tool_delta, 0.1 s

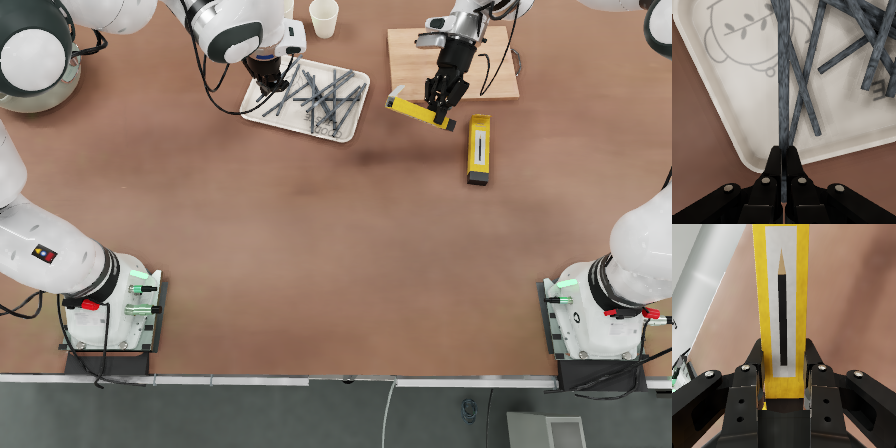R 219 914 605, -31 48 -82, -43 70 58, 30. L -180 932 701, -12 99 9, 79 15 -60, 6. Camera 1028, -1 94 35, 100 1 0

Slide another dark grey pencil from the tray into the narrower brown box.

R500500500500500500470 L500521467523503516494
